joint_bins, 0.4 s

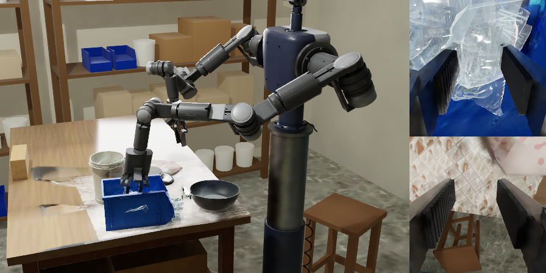R joints -42 74 53 -95 52 128 39, 404 -229 154, -15 -1 -99, 18 -98 -2, 38. L joints -150 -101 146 -36 -47 73 -121, 689 109 101, 12 -21 -97, 98 -11 15, 35. Camera 973 1687 908, -31 -89 -34, -94 33 0

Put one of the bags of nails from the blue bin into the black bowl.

128 128 128 128 128 128 128 135 128 133 121 110 133 142 122 99
